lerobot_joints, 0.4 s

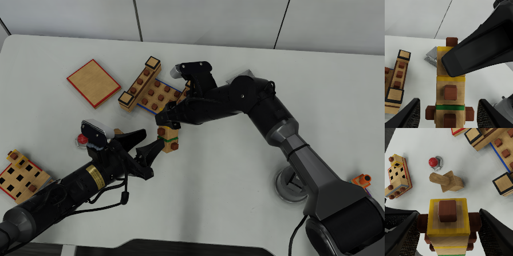R joints 32 117 -101 39 56 -14, 369 62 216, 9 68 -73, 52 -65 -55, 54. L joints -23 79 -26 32 -34 -47, 315 101 207, 71 -63 -31, -50 -76 41, 51. Camera 28 -14 943, 40 4 -92, 9 -100 0
{"right_j1.pos": 31.8, "right_j2.pos": 116.5, "right_j3.pos": -101.0, "right_j4.pos": 39.1, "right_j5.pos": 56.1, "right_j6.pos": -13.7, "right_grip.pos": 54, "left_j1.pos": -23.0, "left_j2.pos": 78.7, "left_j3.pos": -26.3, "left_j4.pos": 32.5, "left_j5.pos": -33.8, "left_j6.pos": -46.9, "left_grip.pos": 51}

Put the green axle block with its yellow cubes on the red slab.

{"right_j1.pos": 31.8, "right_j2.pos": 116.5, "right_j3.pos": -101.0, "right_j4.pos": 39.1, "right_j5.pos": 56.1, "right_j6.pos": -13.7, "right_grip.pos": 12, "left_j1.pos": -24.8, "left_j2.pos": 82.2, "left_j3.pos": -28.1, "left_j4.pos": 28.8, "left_j5.pos": -34.6, "left_j6.pos": -43.8, "left_grip.pos": 51}
